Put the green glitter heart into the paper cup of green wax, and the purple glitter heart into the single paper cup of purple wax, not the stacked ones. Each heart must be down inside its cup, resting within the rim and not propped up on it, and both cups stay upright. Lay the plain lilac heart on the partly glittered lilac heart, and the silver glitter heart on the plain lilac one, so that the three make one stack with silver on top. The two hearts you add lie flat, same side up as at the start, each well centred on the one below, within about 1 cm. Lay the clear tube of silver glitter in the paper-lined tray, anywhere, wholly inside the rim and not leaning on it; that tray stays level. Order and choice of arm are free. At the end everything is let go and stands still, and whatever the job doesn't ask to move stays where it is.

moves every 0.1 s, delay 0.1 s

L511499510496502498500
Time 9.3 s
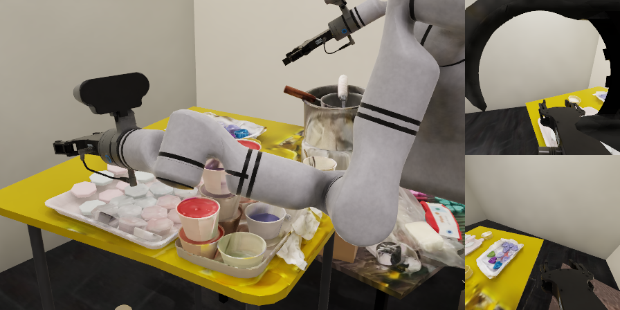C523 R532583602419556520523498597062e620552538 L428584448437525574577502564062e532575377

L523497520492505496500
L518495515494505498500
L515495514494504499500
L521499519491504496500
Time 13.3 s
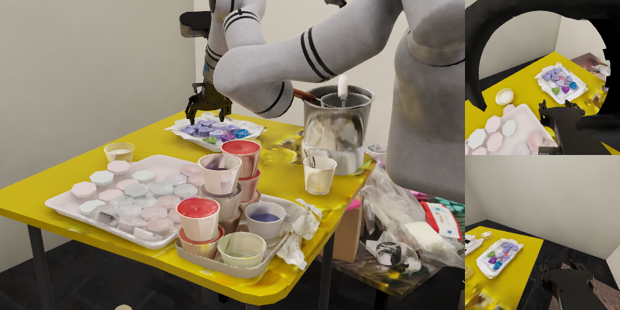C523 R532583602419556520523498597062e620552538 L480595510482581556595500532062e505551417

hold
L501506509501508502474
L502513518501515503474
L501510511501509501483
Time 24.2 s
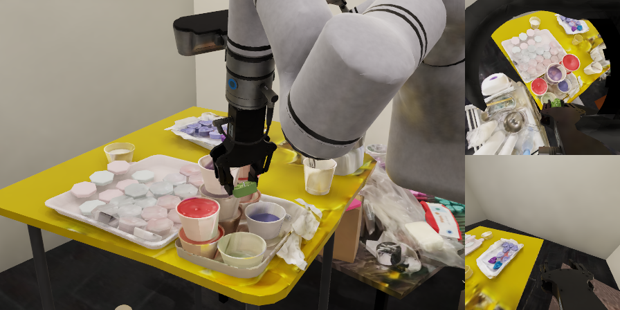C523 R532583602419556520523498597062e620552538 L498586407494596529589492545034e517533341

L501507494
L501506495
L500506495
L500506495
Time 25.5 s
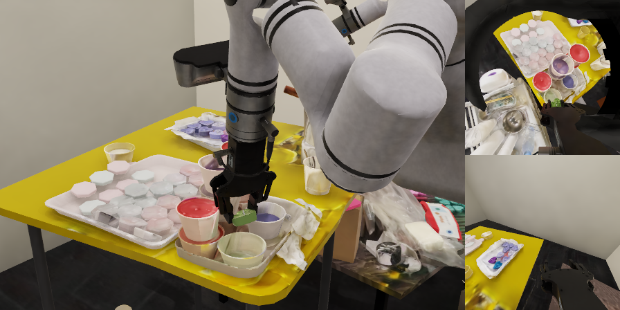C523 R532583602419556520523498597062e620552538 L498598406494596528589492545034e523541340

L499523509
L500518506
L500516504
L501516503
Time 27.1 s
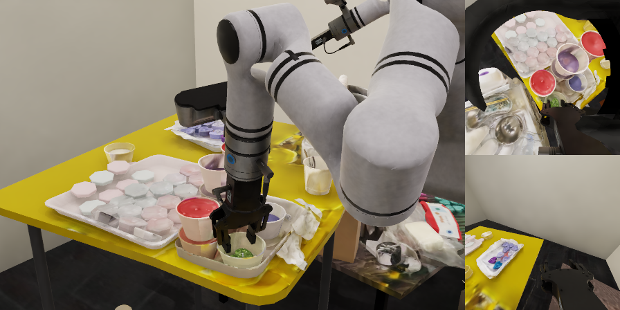C523 R532583602419556520523498597062e620552538 L498609408494596529589492545037e527548343

L500493501
L500487501
L500479499
L500475498
L499485498
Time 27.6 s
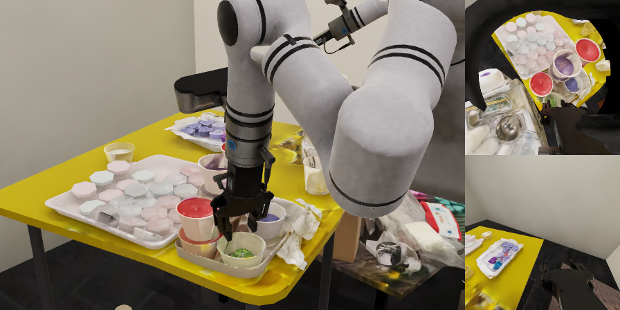C523 R532583602419556520523498597062e620552538 L498602409495595529589491546037e524546342

L499495499
hold
hold
hold
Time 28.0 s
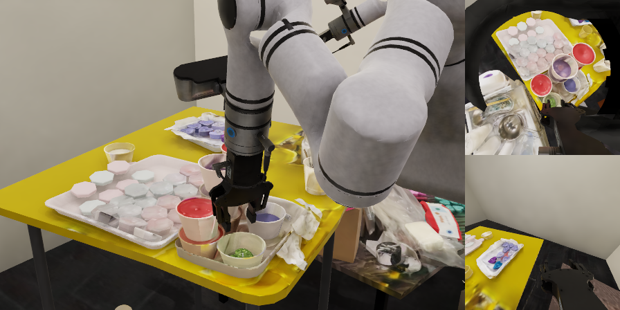C523 R532583602419556520523498597062e620552538 L498600409494596529589492545037e521543343

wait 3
L503489507499499500479
L506479516498499499479
L510469529495501500487
L513464536494500501500
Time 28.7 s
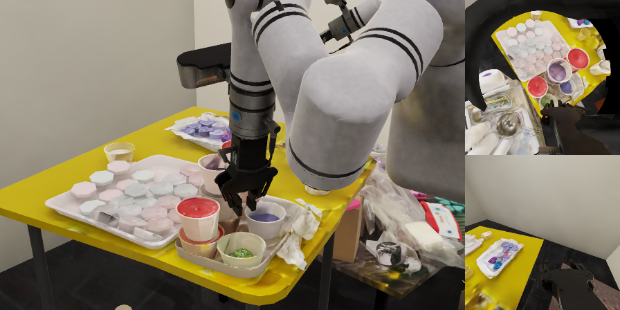C523 R532583602419556520523498597062e620552538 L502594414497597525586490550017e511538350

L512472538494503503500
L512485536495502502500e460466555
L514490535495501501500e471470555
L508492525
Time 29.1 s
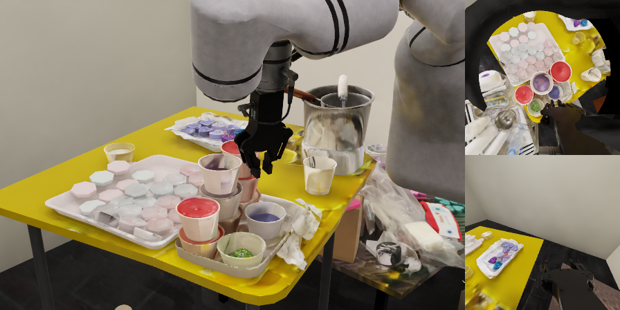C523 R532583602419556520523498597062e620552538 L508587427496599515585495552017e493527369

L510502524499502501500
L516515524497499499500
L519517530497500499500
L514510522
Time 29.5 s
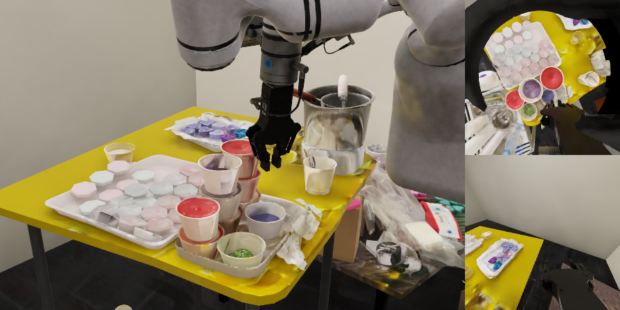C523 R532583602419556520523498597062e620552538 L512590435496599511585498553017e489525383

L513514518499501499500
L511520516498500500500e502507524
L514519516498500499500e503508524
L511514514
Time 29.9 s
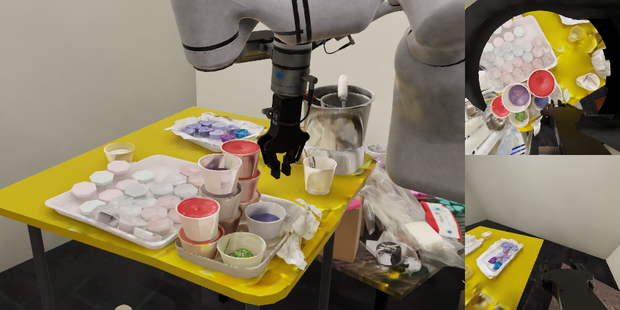C523 R532583602419556520523498597062e620552538 L516597441496600507585500553017e489528394

L509512512499500499500
L507511509
L506509507
L505507505
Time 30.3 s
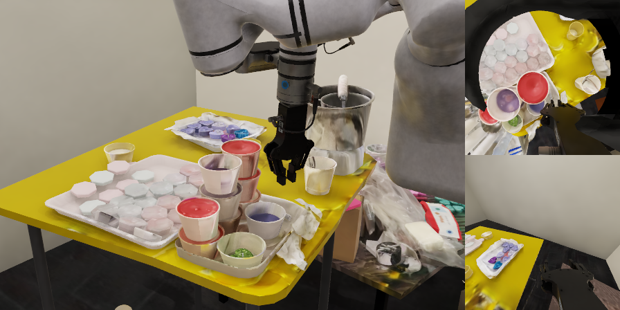C523 R532583602419556520523498597062e620552538 L519602445496600506585500553017e490531400

L504507505
L504507505499500499500
L504507505
L504506505
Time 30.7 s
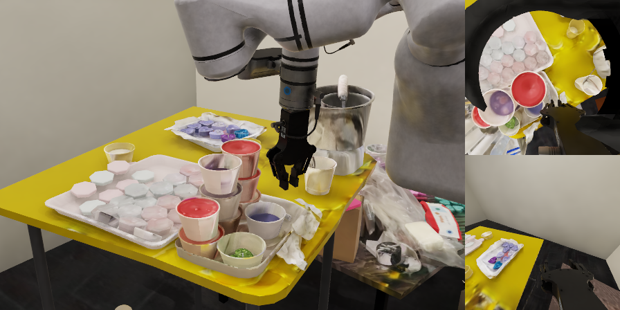C523 R532583602419556520523498597062e620552538 L520604446497600505585500553017e491532401

L503503504
L502501503
L500500502
hold
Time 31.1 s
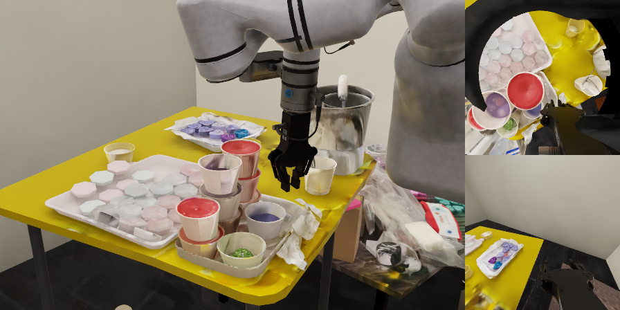C523 R532583602419556520523498597062e620552538 L521605447497600505585500553017e491533402

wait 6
L499503501500497501500
L497505501500495503500
L497506501500495503500
L496505501501495503500
L496505501501495503500
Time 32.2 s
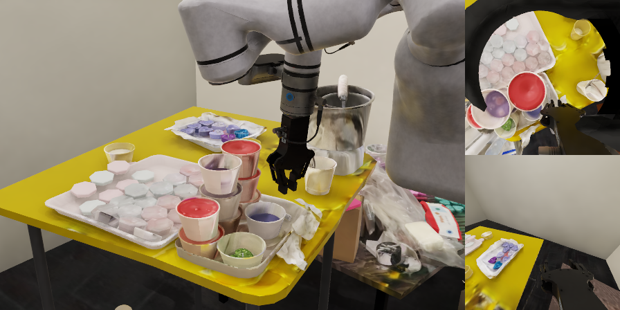C523 R532583602419556520523498597062e620552538 L519607448493600505581502559017e492534403

L496506500500495503500
L498504500500497502500
L498504500500497502500
L496505500500496503500
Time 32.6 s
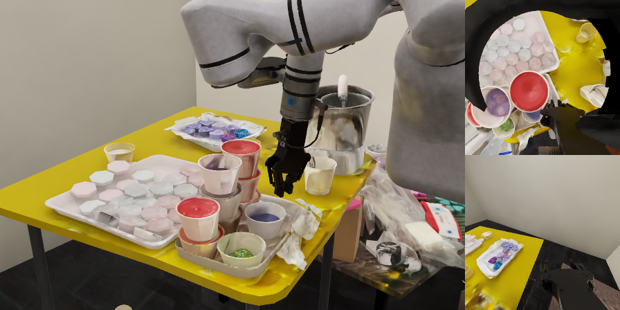C523 R532583602419556520523498597062e620552538 L518609448489599506577505564017e492536404

L496506501500495503500
L496506501501495503500
L496505501501495503500
L496505500500495503500
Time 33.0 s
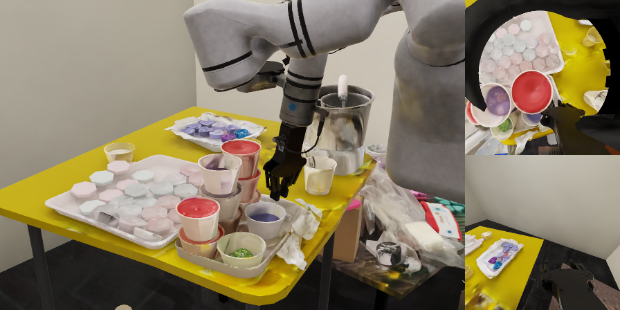C523 R532583602419556520523498597062e620552538 L516611449485599506571507570017e493537406

L498504500500497502500
L499505500
L499506500
L500508500
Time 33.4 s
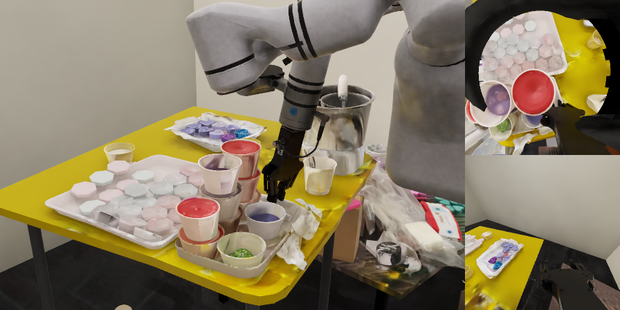C523 R532583602419556520523498597062e620552538 L514613449482598505569509572017e494538406

L500508500
L500508499
L500508499
L500508500
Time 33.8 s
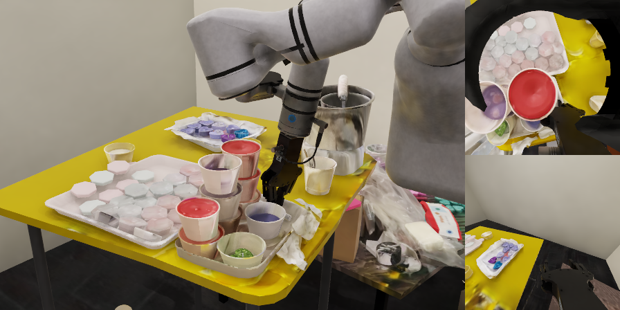C523 R532583602419556520523498597062e620552538 L514616449482598505569509572017e494540405

L500505500
L500502500
L500501499
hold
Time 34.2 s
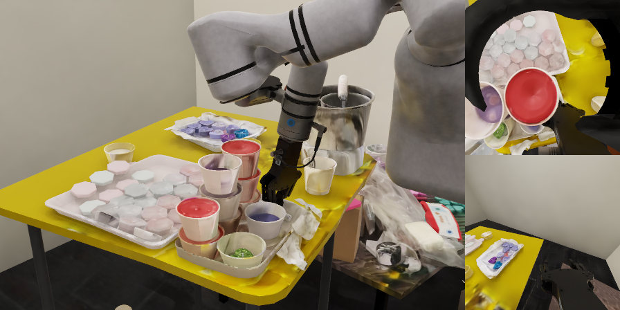C523 R532583602419556520523498597062e620552538 L514618449482598505568509572017e495541405

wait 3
L500503500
L500505500
L501503500500500500483
L501502500500500500484
L500501499499499499491
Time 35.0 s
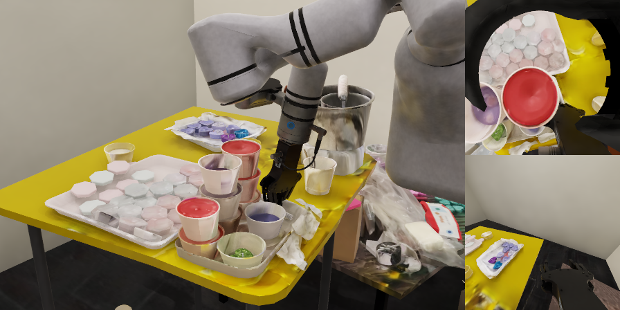C523 R532583602419556520523498597062e620552538 L514619449482598506569508572010e495541404

L500501499499499499491
L500501499500500500491
L501493498
L503486498
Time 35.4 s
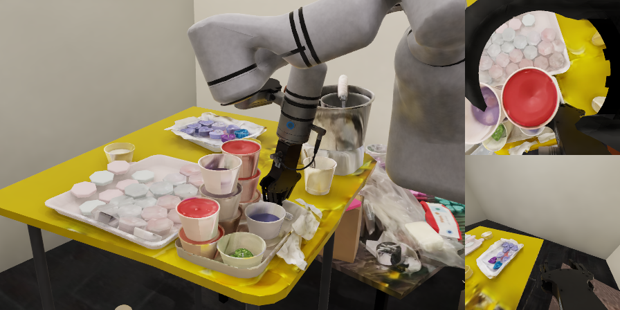C523 R532583602419556520523498597062e620552538 L514618449483598505569508572010e495541405

L503480501
L504478504
L505482507
L507486508
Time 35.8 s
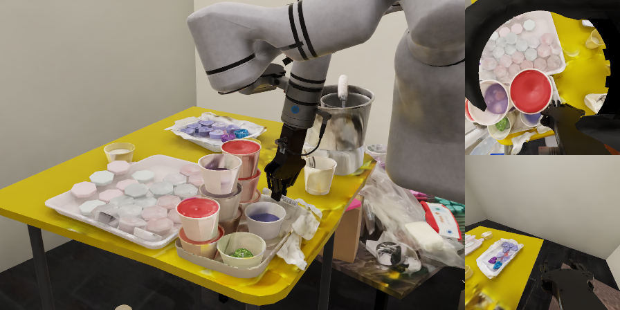C523 R532583602419556520523498597062e620552538 L516611450483598505569508572010e494538408

L506492505
L503497502
hold
hold
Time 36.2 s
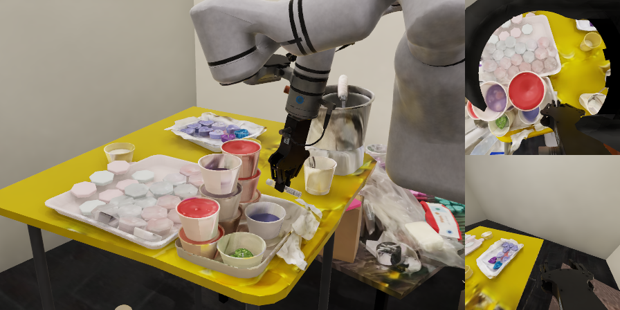C523 R532583602419556520523498597062e620552538 L517609452482598506569508572010e495536413

hold
L502493513
L505487527
L505490522
L501492522502500500491
L496490528504500500491
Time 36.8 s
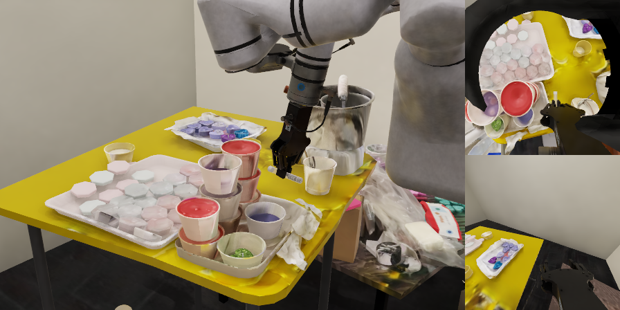C523 R532583602419556520523498597062e620552538 L518605460483598506568508572010e497533419

L494488536506500500491e502486512
L496492523503500500491e501489508
L492492523504500500491
L489492529506500500491
